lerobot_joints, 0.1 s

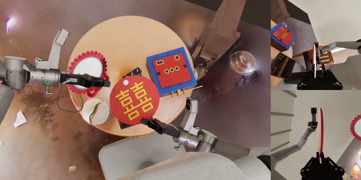R joints -25 38 -43 -93 86 -17 59, 219 -32 333, 56 74 36, 47 7 -88, 5. L joints -74 47 91 -81 -86 51 -65, 362 44 438, -37 -88 -30, -50 -9 86, 22. Camera 141 28 1176, 22 -8 -97, -35 -94 0
{"right_j1.pos": -24.7, "right_j2.pos": 37.9, "right_j3.pos": -42.7, "right_j4.pos": -92.9, "right_j5.pos": 86.2, "right_j6.pos": -17.1, "right_j7.pos": 59.0, "right_grip.pos": 7, "left_j1.pos": -73.9, "left_j2.pos": 47.4, "left_j3.pos": 90.9, "left_j4.pos": -81.1, "left_j5.pos": -85.6, "left_j6.pos": 50.6, "left_j7.pos": -65.0, "left_grip.pos": 31}

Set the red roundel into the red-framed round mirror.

{"right_j1.pos": -24.2, "right_j2.pos": 38.1, "right_j3.pos": -43.0, "right_j4.pos": -93.7, "right_j5.pos": 85.3, "right_j6.pos": -16.8, "right_j7.pos": 58.8, "right_grip.pos": 0, "left_j1.pos": -73.9, "left_j2.pos": 47.4, "left_j3.pos": 91.0, "left_j4.pos": -81.1, "left_j5.pos": -85.6, "left_j6.pos": 50.6, "left_j7.pos": -64.9, "left_grip.pos": 32}
